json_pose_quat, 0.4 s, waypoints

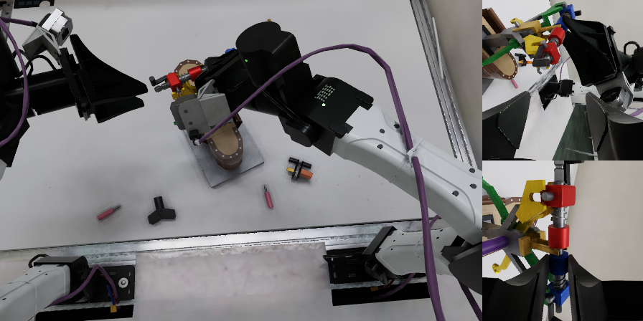R 327 5 274, 50 73 -47, 50 19 84, 21. L 276 125 299, 38 -89 -26, -18 -34 92, 66. Camera -30 -28 804, 33 -1 -94, -7 -100 -1
{"right": {"position": [0.327, 0.005, 0.274], "rotation": [0.077, 0.377, 0.769, 0.511], "gripper": 0.021}, "left": {"position": [0.276, 0.125, 0.299], "rotation": [0.573, 0.791, 0.041, 0.210], "gripper": 0.066}}

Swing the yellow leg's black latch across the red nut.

{"right": {"position": [0.327, 0.005, 0.271], "rotation": [0.075, 0.373, 0.770, 0.512], "gripper": 0.017}, "left": {"rotation": [0.573, 0.791, 0.040, 0.209], "gripper": 0.067}}
